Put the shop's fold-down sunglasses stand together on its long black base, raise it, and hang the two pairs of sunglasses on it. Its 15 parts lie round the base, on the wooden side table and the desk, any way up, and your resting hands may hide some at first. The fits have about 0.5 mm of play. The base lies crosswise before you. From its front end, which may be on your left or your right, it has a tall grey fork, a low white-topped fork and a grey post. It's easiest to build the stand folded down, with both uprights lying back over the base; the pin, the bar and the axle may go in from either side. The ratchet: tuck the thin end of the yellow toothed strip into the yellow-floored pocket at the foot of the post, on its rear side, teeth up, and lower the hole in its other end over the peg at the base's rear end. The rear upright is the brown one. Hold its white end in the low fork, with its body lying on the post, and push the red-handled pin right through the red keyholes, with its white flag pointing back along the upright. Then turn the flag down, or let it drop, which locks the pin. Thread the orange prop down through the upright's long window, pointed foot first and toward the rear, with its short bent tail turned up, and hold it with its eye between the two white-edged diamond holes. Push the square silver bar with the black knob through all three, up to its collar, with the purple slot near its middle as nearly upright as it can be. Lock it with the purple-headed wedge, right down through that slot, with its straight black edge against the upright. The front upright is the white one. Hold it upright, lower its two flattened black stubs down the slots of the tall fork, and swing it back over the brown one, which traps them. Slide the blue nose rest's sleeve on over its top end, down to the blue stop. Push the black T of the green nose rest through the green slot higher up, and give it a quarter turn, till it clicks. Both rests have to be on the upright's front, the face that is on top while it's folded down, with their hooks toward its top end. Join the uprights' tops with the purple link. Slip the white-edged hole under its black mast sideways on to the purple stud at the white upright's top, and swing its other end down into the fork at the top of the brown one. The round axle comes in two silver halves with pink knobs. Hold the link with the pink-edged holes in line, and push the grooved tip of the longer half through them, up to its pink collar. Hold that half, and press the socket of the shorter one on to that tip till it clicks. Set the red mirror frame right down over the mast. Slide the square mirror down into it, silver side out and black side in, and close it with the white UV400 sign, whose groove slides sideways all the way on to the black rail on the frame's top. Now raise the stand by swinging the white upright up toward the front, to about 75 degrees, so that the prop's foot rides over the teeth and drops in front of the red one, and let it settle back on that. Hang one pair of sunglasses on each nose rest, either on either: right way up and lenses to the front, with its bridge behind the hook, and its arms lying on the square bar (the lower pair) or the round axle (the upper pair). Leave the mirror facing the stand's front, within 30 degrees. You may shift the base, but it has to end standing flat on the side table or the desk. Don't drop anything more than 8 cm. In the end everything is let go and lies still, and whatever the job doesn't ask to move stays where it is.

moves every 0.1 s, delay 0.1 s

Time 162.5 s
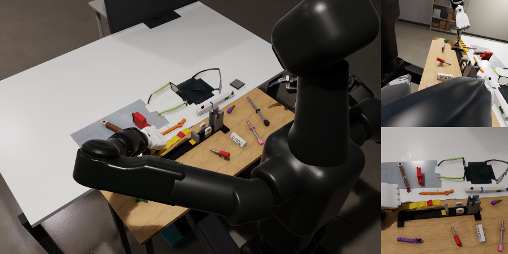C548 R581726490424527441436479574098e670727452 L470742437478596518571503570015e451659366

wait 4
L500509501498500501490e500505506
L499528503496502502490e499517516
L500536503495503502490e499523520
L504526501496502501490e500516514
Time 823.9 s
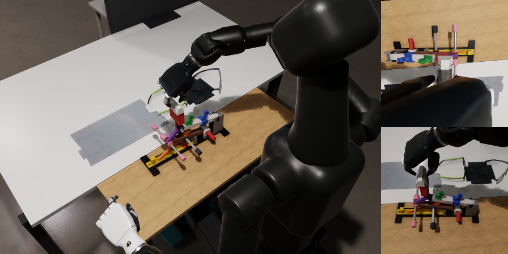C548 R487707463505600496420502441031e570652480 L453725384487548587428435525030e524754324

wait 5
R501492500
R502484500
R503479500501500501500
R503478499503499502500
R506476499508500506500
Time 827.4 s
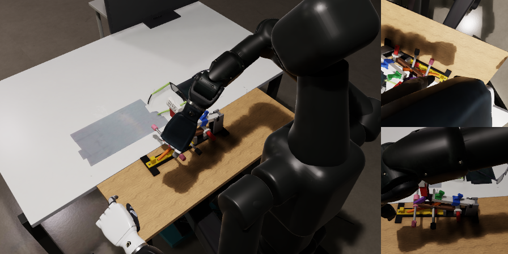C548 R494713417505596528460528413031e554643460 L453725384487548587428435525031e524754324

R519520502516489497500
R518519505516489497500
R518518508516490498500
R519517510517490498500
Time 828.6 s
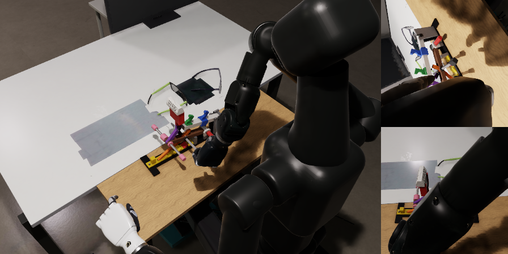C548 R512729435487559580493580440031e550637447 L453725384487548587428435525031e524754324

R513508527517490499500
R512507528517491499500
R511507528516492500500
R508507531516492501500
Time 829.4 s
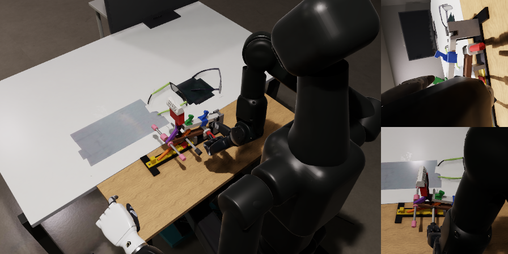C548 R515734461465516592495598481031e545645446 L453725384487548587428435525031e524754324

R491510517505499506500e499524520
R490508513503500506500e502522521
R494510511501502504500
R494507509501502504500
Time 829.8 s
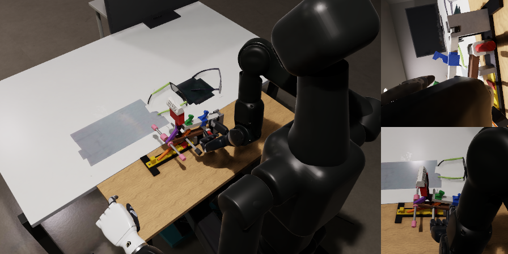C548 R512736465464510593488598485031e545652450 L453725384487548587428435525031e524754324

R494504507501501504500
R495504506501500503500e503511511
R495503506501500503500e503512512
R496504507501501503500
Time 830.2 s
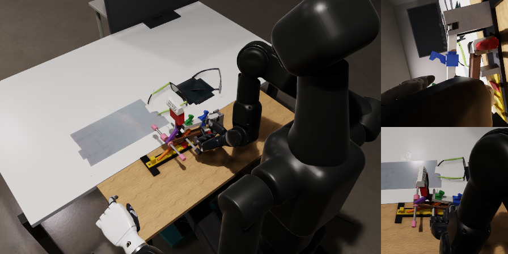C548 R509737467463506593484598487031e545655453 L453725384487548587428435525031e524754324

R495503506501501503500
R497503503
R499501502
hold
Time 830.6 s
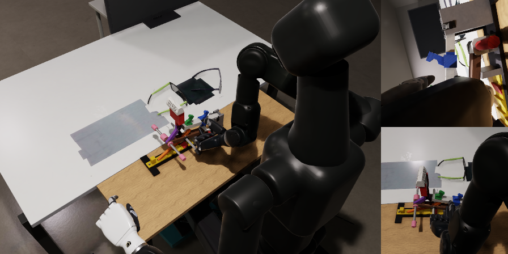C548 R508738469464505593482598488031e545658455 L453725384487548587428435525031e524754324

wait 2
R497502504
R496504509
R498504507
R499503507
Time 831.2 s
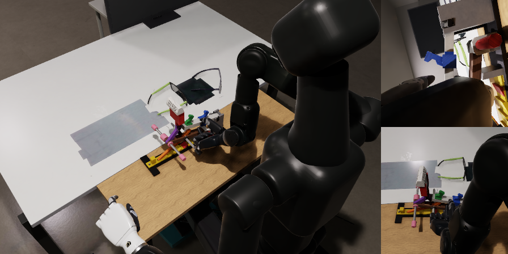C548 R507739471464504593481597488031e546659456 L453725384487548587428435525031e524754324

R498504507e505505510
R498503508e505506511
R499504508
R498504507
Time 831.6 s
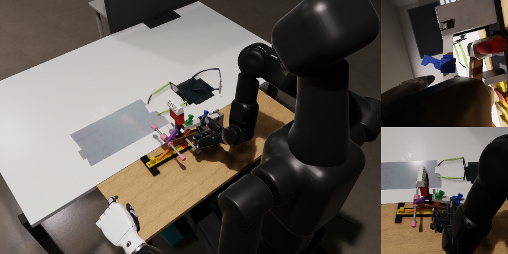C548 R506740473464504593481598489031e547660458 L453725384487548587428435525031e524754324

R497504507
R499503506
R500501503
hold
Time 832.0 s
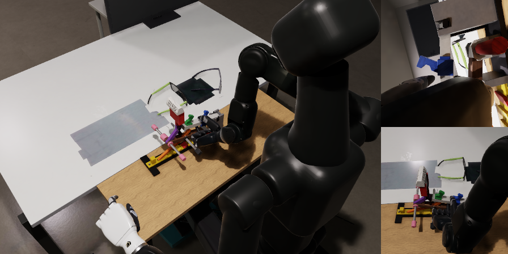C548 R505740475464504593481597488031e547661459 L453725384487548587428435525031e524754324

hold
hold
R500501500500500500469
R500500500500500500469
R500500500500500500489
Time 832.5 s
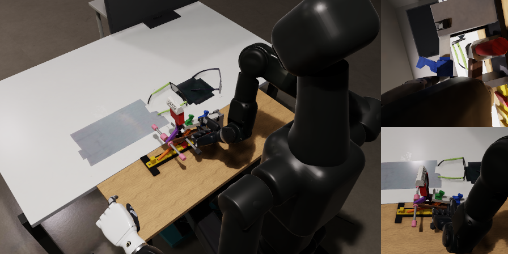C548 R505741475464504593481597488015e547661459 L453725384487548587428435525031e524754324

R500500500500500500489
R500500500500500500489
hold
hold
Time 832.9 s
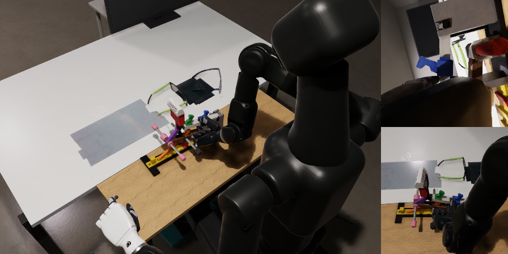C548 R505741475464504593481597488015e547661459 L453725384487548587428435525031e524754324

hold
hold
R501497500497500504490
R502493500494500509490
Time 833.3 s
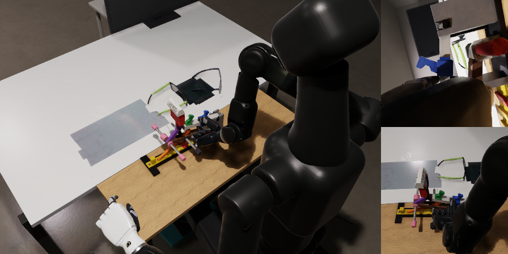C548 R506740475463504593480597488015e548661461 L453725384487548587428435525031e524754324

R503491503492501511490
R504491503492501511490
R504491503492501511490
R504491503492501511490
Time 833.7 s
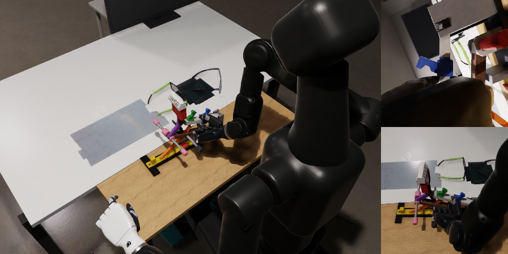C548 R507736476462509592465591477015e554661468 L453725384487548587428435525031e524754324

R505491504492501511490e521505525
R505491504492501511490e524508527
R506492505491502511490
R506492505491502511490
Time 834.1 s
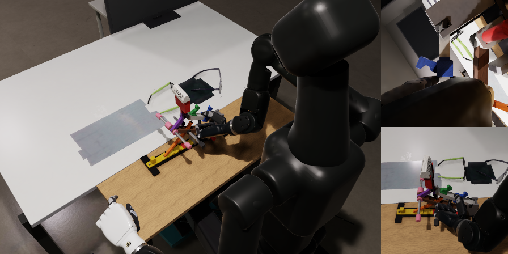C548 R508734477461512591454583469015e560663475 L453725384487548587428435525031e524754324

R507492505491501511490
R507492505492501511490e529514524
R507493506492501511490e532519526
R507494506491502511490
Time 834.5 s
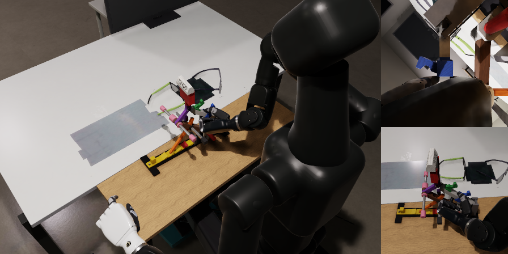C548 R510731478458516589443572461015e569667483 L453725384487548587428435525031e524754324

R508494506491502511490
R508494506491501511490e534521519
R508494506491501511490e538525520
R509495507491502511490
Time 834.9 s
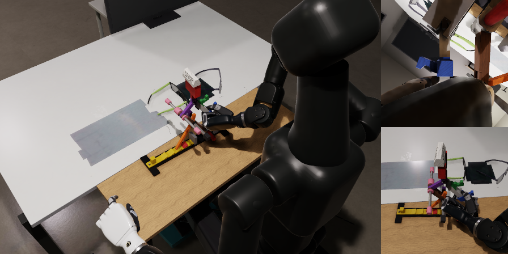C548 R513728480456519588433558454015e581674490 L453725384487548587428435525031e524754324

R509496507491501511490
R509497505491500511490e535524511
R509497507492501510490e536527510
R508497507493502509490
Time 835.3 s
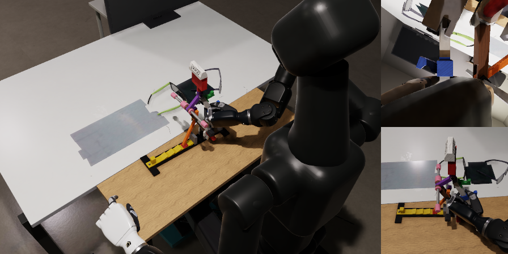C548 R516726482453522585425541448015e593682495 L453725384487548587428435525031e524754324

R507499506494502508490
R506499505494501507490e526522502
R506498504495500506490e528523502
R507499505495501507490
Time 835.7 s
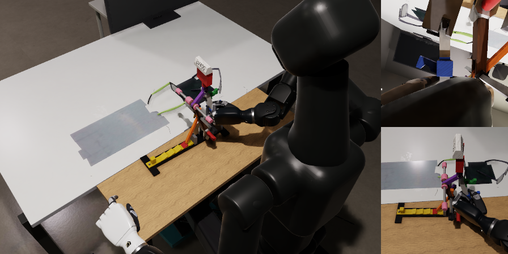C548 R517726484451524584422532446015e600688496 L453725384487548587428435525031e524754324

R503501502499501501490
R499503498502501495490
R495502496504500492490e492500499
R495501496505500492490e491499499
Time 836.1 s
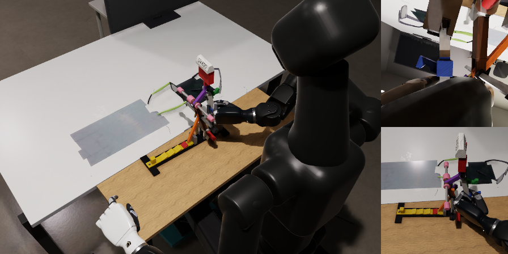C548 R517726483452523585424537447015e602691496 L453725384487548587428435525031e524754324

R496501497504501495490
R497501498503501496490
R497501498503500496490
R498501498503500496490
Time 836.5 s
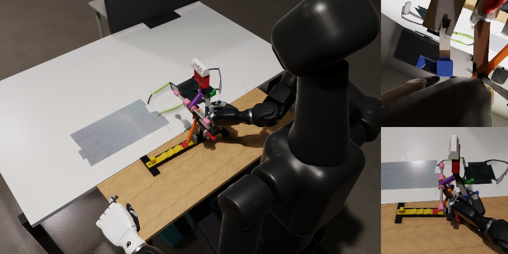C548 R515726482454522586425543449015e599690495 L453725384487548587428435525031e524754324

R498500498503500496490
R497501498503500496490
R498501498502500497490
R498501497
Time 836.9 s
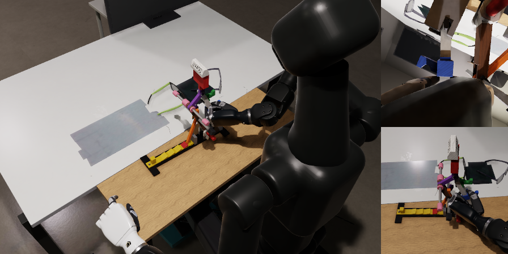C548 R515726482456521587426547451015e597689495 L453725384487548587428435525031e524754324

R499501498
R499501497e501503500
R499501497
R499501498
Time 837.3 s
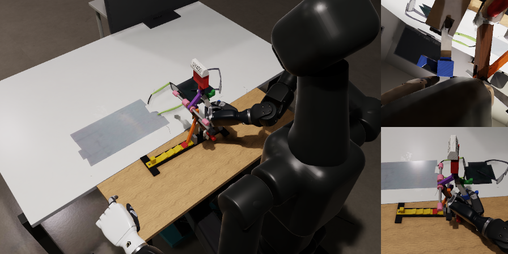C548 R515726482456521587427548451015e597689495 L453725384487548587428435525031e524754324

R499501498
R499500498
R499500498
R499501498
R499501498
R499500498
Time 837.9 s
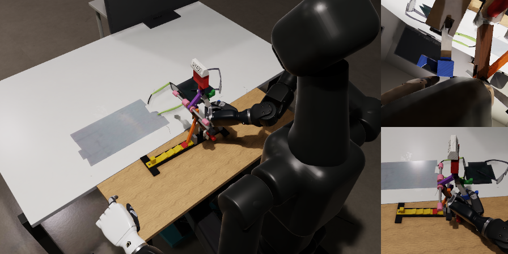C548 R515727482456521587427548451015e597689495 L453725384487548587428435525031e524754324

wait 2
R499500499500499500521
R499500499500499500521
R500500499499499500514
R502499503500501501505
R502499504
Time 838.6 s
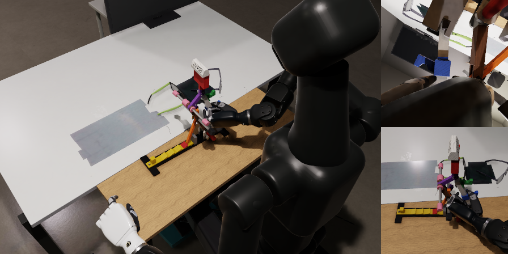C548 R514727481454522586428548449025e597689495 L453725384487548587428435525031e524754324

R502499504
R501499503
R501500502
hold
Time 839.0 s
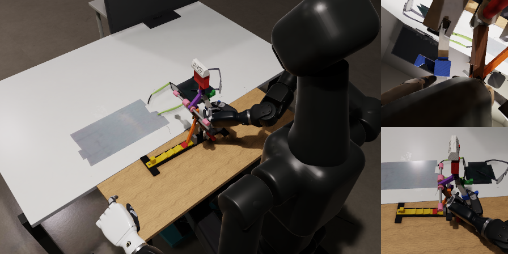C548 R515727481454522586428548450026e597689495 L453725384487548587428435525031e524754324

hold
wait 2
R504494493
R508488486
R512487483
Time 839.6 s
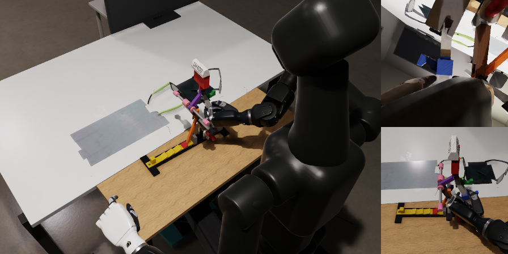C548 R517725479455522587427547450026e598689495 L453725384487548587428435525031e524754324

R514487486
R524490497
R532492507500500500500
R524496510
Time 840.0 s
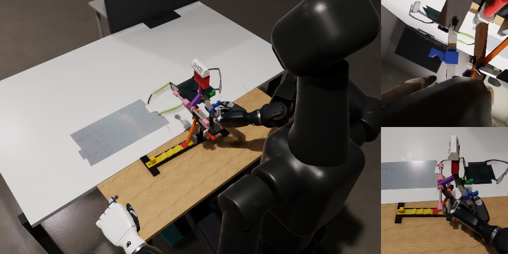C548 R525720477454521586427546450026e602687496 L453725384487548587428435525031e524754324

R520500517496504500496
R520500524492506502500
R523500528492508503500
R524501531492509503500
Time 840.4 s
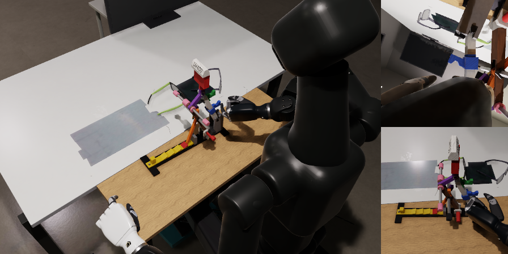C548 R532720485458527587423540450026e614684498 L453725384487548587428435525031e524754324

R524502532490509503500
R523502533491509503500
R518503536491509503500e535500496
R514507538489510503500e531504495
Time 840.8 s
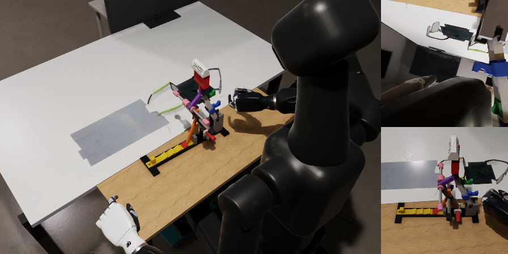C548 R539721497466540585416528453026e627683497 L453725384487548587428435525031e524754324

R512506532491509503500
R508509532491509503500
R502511534489509504500
R501509530492508503500e508513496
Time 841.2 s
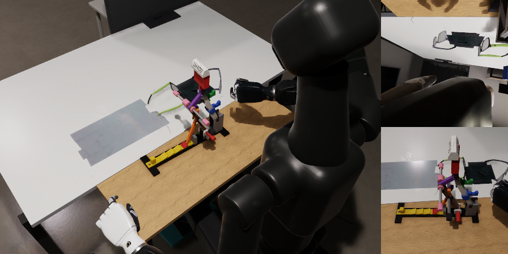C548 R542725509473549583411519459026e633684496 L453725384487548587428435525031e524754324

R500509529491507503500e508517496
R500515532487508504500
R501514528491508503500
R499511528491508503500
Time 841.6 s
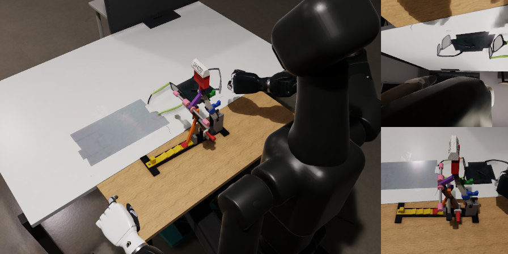C548 R542729522480560577405509469026e635689495 L453725384487548587428435525031e524754324

R496514529488508504500e496518498
R497509527492507504500e497519497
R497519522490507503500
R494527523488507503500
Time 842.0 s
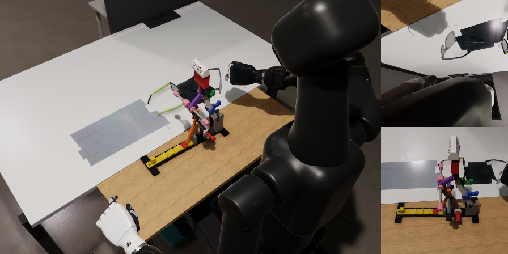C548 R541732532483568572403500477026e633693494 L453725384487548587428435525031e524754324

R493523521490506503500
R491524518490506503500
R489527518490507503500e481524496
R489527516490506503500e480525495
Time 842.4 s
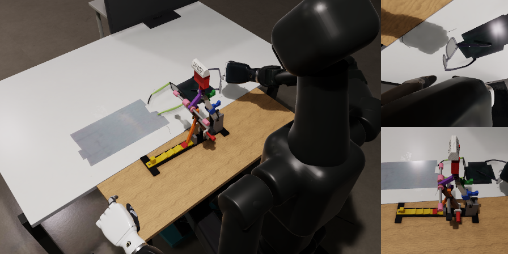C548 R539741542487576564401493487026e628699494 L453725384487548587428435525031e524754324

R491520506492503502500
R493518505494503501500
R493514507495503502500
R493514507495503502500
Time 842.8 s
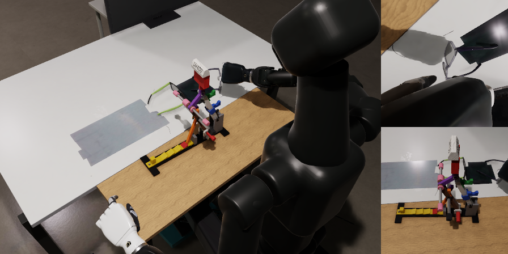C548 R536748546488581558401489494026e622705493 L453725384487548587428435525031e524754324

R493512505495502502500
R494510503496501501500
R495508502497501501500
R495507502497501501500
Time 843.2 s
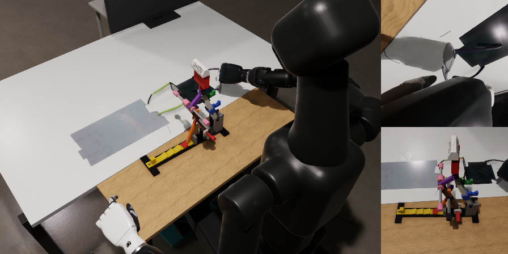C548 R535752548488583555401488497026e619707492 L453725384487548587428435525031e524754324

R495507502496501501500
R495507502497501501500
R496505502498501501500
R496503500
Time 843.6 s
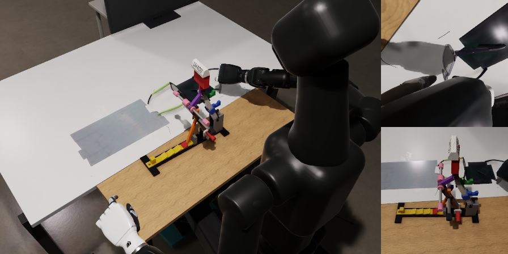C548 R535754549489584553401487500026e618708492 L453725384487548587428435525031e524754324

R497501499
R497500498
R498500498
R498500498
R498500498
R498500499
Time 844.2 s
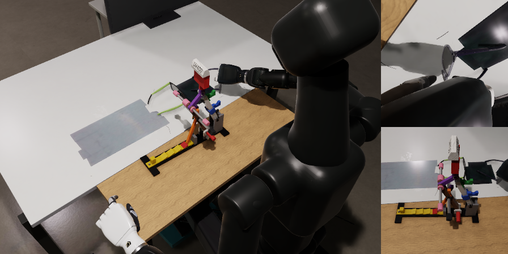C548 R535755549489585552401486500026e617708492 L453725384487548587428435525031e524754324

hold
hold
hold
hold
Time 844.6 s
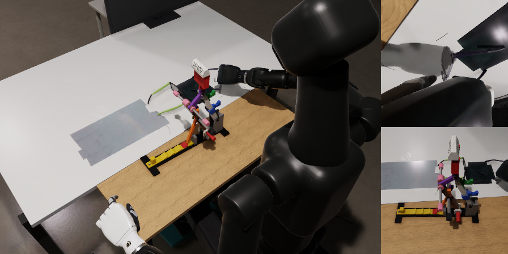C548 R534755549488585552401486500026e616709491 L453725384487548587428435525031e524754324

R499506503
R499511504
R499513504
R499510502
R500510501
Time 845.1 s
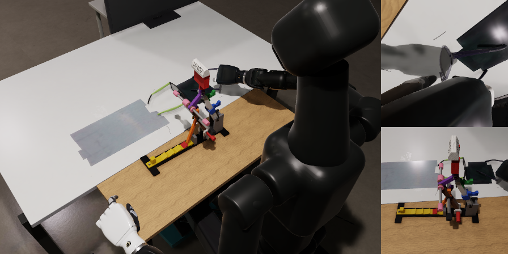C548 R533757551487585552401485500026e614710491 L453725384487548587428435525031e524754324

R500510501
R500510502
R500510502
R500510502
